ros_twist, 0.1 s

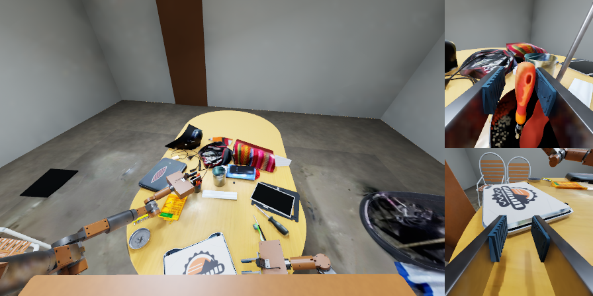R 230 -100 61, 3 93 -36, 100 -3 0, 30. L 674 145 106, 67 -74 -11, -74 -67 -2, 35. Base. Camera 55 -1 820, 78 -1 -63, 0 -100 1

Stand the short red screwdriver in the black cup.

right_twist: {linear: {x: 0.000, y: 0.000, z: 0.000}, angular: {x: 0.00, y: 0.00, z: 0.00}}
right_gripper: {position: 0.030}
left_twist: {linear: {x: -0.002, y: -0.028, z: 0.042}, angular: {x: 0.00, y: 0.00, z: 0.00}}
left_gripper: {position: 0.035}
cmd_vel: {linear: {x: 0.000, y: 0.000}, angular: {z: 0.00}}
